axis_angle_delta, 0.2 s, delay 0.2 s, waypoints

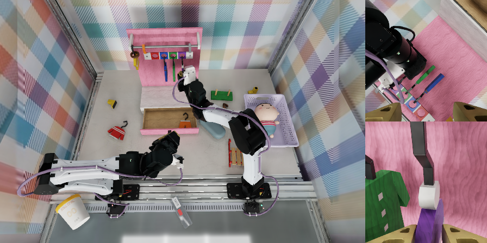R 508 -6 262, 96 29 3, 29 -96 0, 17. L 177 46 257, 88 -36 -30, 3 68 -73, 37. Camera -161 1 954, 50 0 -87, -1 -100 -1

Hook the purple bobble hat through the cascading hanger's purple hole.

right position: 0.0 0.1 -0.4; rotation: -0.29 0.96 0.00 0.9; gripper: 1.6
left position: 3.3 2.2 2.1; rotation: -0.98 0.13 0.15 25.6; gripper: 3.8
